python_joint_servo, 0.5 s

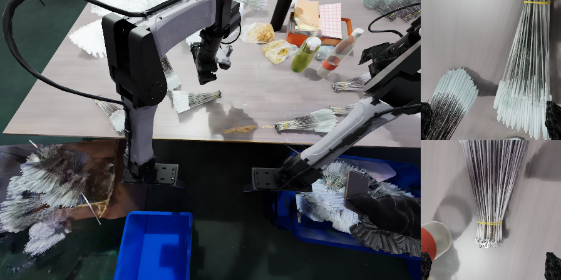R joints -40 130 121 -58 -2 42, 417 -589 120, 32 -23 -92, -94 -17 -29, 89. L joints -34 124 118 -85 -22 37, 379 71 146, 21 32 -93, -92 -27 -30, 90. Camera -73 -1 560, 37 4 -93, 5 -100 -2
right.servo_j([-0.699, 2.274, 2.118, -1.005, -0.034, 0.737])
right.gripper.move(0.089)
left.servo_j([-0.599, 2.157, 2.057, -1.476, -0.380, 0.641])
left.gripper.move(0.090)

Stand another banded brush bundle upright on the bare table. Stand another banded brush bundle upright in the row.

right.servo_j([-0.699, 2.283, 2.098, -0.918, -0.032, 0.705])
right.gripper.move(0.090)
left.servo_j([-0.611, 2.173, 2.004, -1.389, -0.295, 0.549])
left.gripper.move(0.089)
